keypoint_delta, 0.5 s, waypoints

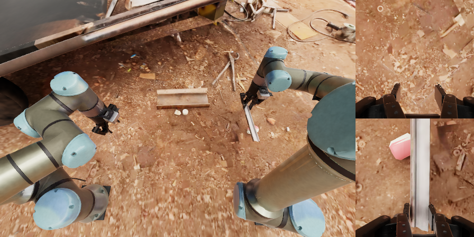R 395 699 417, -1 97 -23, -100 0 7, 31. L -309 616 261, 0 100 0, -35 0 -93, 56. Camera 759, 0 90 44, 100 0 0

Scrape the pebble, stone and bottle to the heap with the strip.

R617500528493502527559502500 L500500500499500496502500504
